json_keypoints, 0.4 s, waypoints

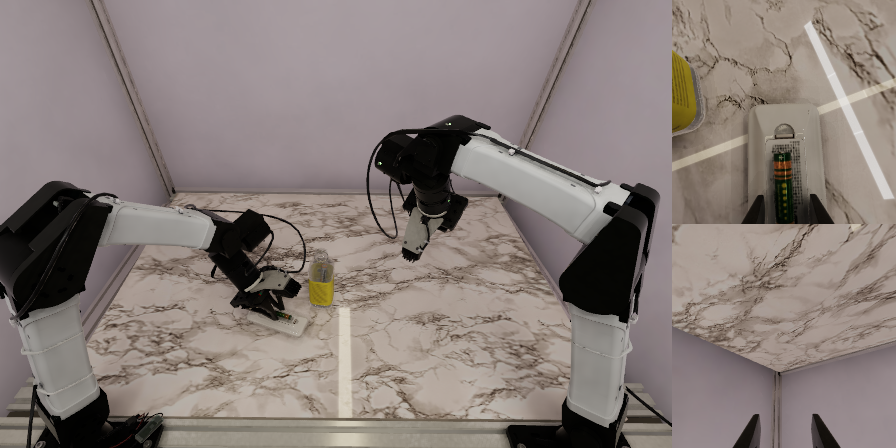R 344 -207 222, 42 -35 -84, 63 78 -1, 30. L 245 131 39, -21 -53 -82, -94 34 2, 26. Camera -160 8 636, 76 -1 -65, 0 -100 2
{"right": {"points": [293.1, -165.2, 322.7, 327.9, -226.5, 222.4, 359.3, -187.5, 221.9]}, "left": {"points": [269.4, 193.9, 137.6, 223.3, 138.5, 39.0, 266.2, 122.9, 38.3]}}

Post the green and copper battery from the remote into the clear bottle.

{"right": {"points": [293.1, -165.2, 322.6, 327.7, -226.6, 222.3, 359.3, -187.4, 221.8]}, "left": {"points": [269.4, 193.9, 137.6, 235.4, 134.1, 38.8, 254.2, 127.3, 38.5]}}
